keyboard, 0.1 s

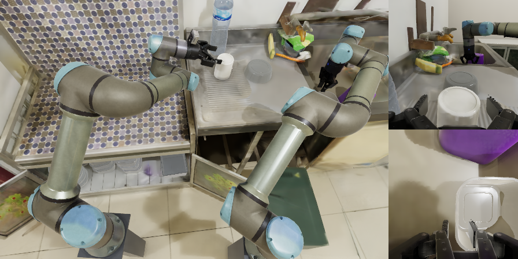R 707 879 835, 1 99 -13, 5 -13 -99, 34. L 130 686 843, 93 32 19, 20 0 -98, 88. Camera 984, 2 84 54, 100 -2 0

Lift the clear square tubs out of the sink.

L> d13 r6 s9 k1
